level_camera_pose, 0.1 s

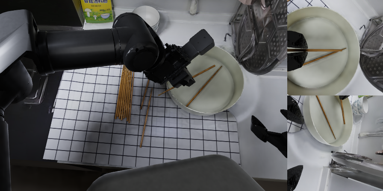R 387 643 204, -15 57 81, 98 -2 20, 92. L 160 654 331, 48 83 27, 48 0 -88, 6. Camera 771, 0 93 38, 100 0 0
R597661301485557581598498520092 L540664333548583527548500412006

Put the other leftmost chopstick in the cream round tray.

L551663336543583535563500423000
